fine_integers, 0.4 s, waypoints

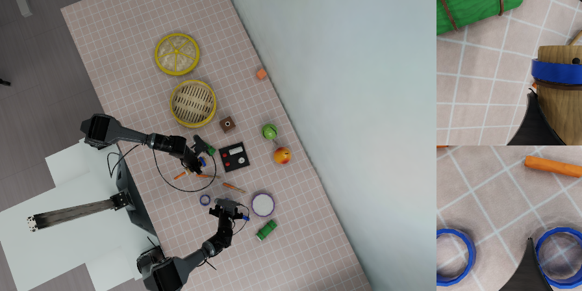R 391 -216 21, 26 40 -88, 83 -55 -1, 48. L 340 -3 98, 9 -33 -94, 21 -92 34, 38. Camera 407 -88 1199, 5 11 -99, 91 -42 0
39132,-21621,2100,-24956,-13400,-6257,4775,34035,-306,9788,27784,3188,719,3788

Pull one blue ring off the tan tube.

38773,-21635,1312,-24921,-13457,-6131,4132,32052,-638,10160,28198,-4604,5098,3180
